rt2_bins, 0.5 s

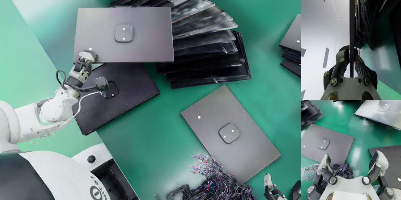R 564 -327 181, 79 24 -56, 30 -96 1, 120. L 297 430 215, 87 50 1, 1 0 -100, 3. Camera 251 -13 908, 17 24 -96, 81 -58 0

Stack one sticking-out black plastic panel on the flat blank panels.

0 128 128 128 128 128 128 0 159 78 125 127 128 95 255
